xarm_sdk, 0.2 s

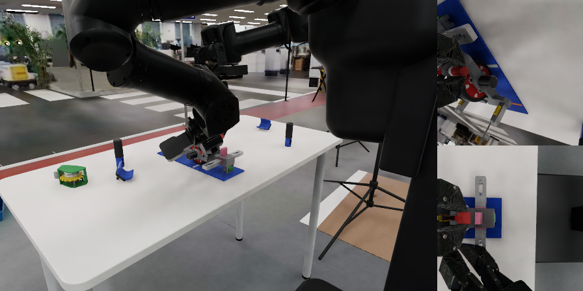R 378 10 123, -19 0 -98, -3 100 1, 17. L 395 64 79, 63 -49 -61, 70 2 71, 15. Camera -232 644 403, 65 -68 -34, -72 -70 0
right.set_servo_cartesian([378.3, 10.3, 122.7, 179.7, -10.7, -178.3])
right.set_gripper_position(157)
left.set_servo_cartesian([394.9, 64.1, 78.8, 130.5, 21.1, 69.0])
left.set_gripper_position(133)

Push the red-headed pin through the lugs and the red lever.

right.set_servo_cartesian([378.0, 10.2, 122.5, 179.7, -10.7, -178.3])
right.set_gripper_position(0)
left.set_servo_cartesian([394.6, 57.2, 78.9, 130.4, 21.2, 69.0])
left.set_gripper_position(0)
